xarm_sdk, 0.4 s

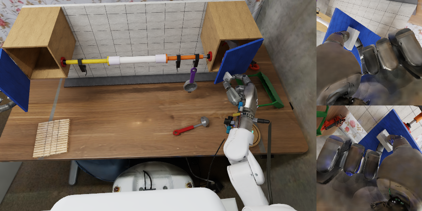R 490 -305 311, 88 40 -25, -41 91 1, 9, tips -39 -156 236, -38 -171 236, -19 -147 138, 2 -149 134, 22 -156 126. L 432 472 308, 25 -84 -48, 96 28 0, 8, tips -66 159 221, -67 176 223, -35 155 128, -17 158 123, 1 165 116. Camera 19 -17 903, 52 -2 -85, -5 -100 0
right.set_servo_cartesian([489.7, -305.3, 311.0, 177.1, 75.3, -158.3])
right.set_gripper_position(77)
right.move_thumb(-39.4, -156.0, 235.5)
right.move_index(-37.7, -170.9, 235.5)
right.move_middle(-18.6, -147.3, 138.3)
right.move_ring(2.3, -149.5, 133.8)
right.move_little(22.3, -156.3, 125.7)
left.set_servo_cartesian([432.0, 471.7, 307.6, -180.0, 61.6, 106.5])
left.set_gripper_position(75)
left.move_thumb(-66.4, 159.5, 221.5)
left.move_index(-66.5, 176.1, 222.7)
left.move_middle(-35.3, 155.4, 127.6)
left.move_ring(-16.7, 158.1, 123.4)
left.move_little(1.5, 164.8, 116.5)

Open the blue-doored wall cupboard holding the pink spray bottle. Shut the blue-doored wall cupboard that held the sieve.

right.set_servo_cartesian([462.5, -333.9, 312.0, 180.6, 74.7, -138.3])
right.set_gripper_position(0)
right.move_ring(2.3, -149.6, 133.7)
left.set_servo_cartesian([449.7, 416.1, 311.7, -180.0, 59.9, 128.3])
left.set_gripper_position(0)
left.move_thumb(-66.4, 159.4, 221.5)
left.move_index(-66.5, 175.9, 222.7)
left.move_ring(-16.7, 158.0, 123.5)
